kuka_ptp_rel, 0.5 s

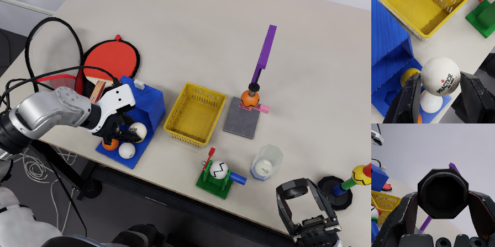R joints -7 -25 -25 9 27 -35 70, 279 -165 195, 53 76 37, 52 -64 56, 50. L joints -46 77 -29 -7 -66 67 -33, 291 170 111, 38 -50 -77, -68 -72 13, 38. Camera 74 -59 687, 43 21 -88, 44 -90 0

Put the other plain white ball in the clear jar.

R: PTP_REL {A1 -7.67, A2 3.36, A3 1.27, A4 8.75, A5 5.42, A6 -10.40, A7 6.11}
R: GRIP(42.6)
L: PTP_REL {A1 -2.33, A2 -10.82, A3 2.62, A4 0.03, A5 -6.00, A6 1.19, A7 9.56}
L: GRIP(31.9)
